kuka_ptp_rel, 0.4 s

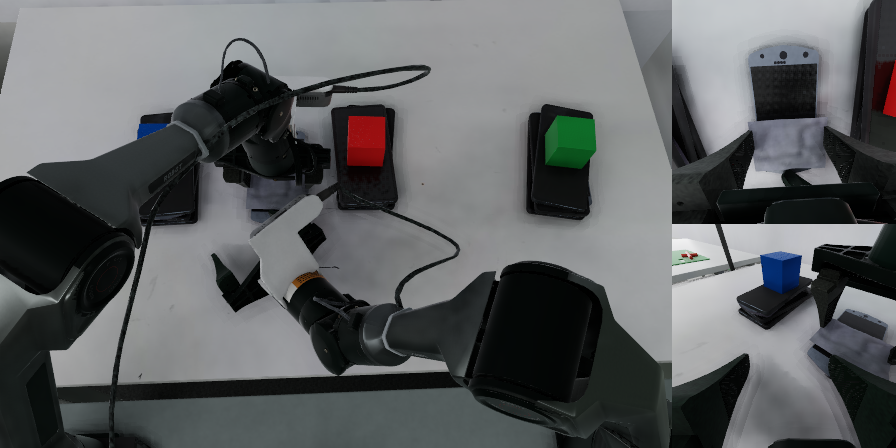R joints 68 122 -53 41 -42 -20, 270 114 22, 69 57 -45, 64 -77 1, 93. L joints -33 116 -84 1 54 -30, 357 77 30, 9 0 -100, -4 -100 0, 81. Camera -13 11 728, 40 -2 -92, -2 -100 1

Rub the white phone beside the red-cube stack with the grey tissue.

R: PTP_REL {A1 0.07, A2 -0.05, A3 0.07, A4 0.06, A5 -0.08, A6 -0.07}
R: GRIP(93.8)
L: PTP_REL {A1 -0.03, A2 -0.12, A3 0.19, A4 0.00, A5 -0.04, A6 -0.04}
L: GRIP(76.8)
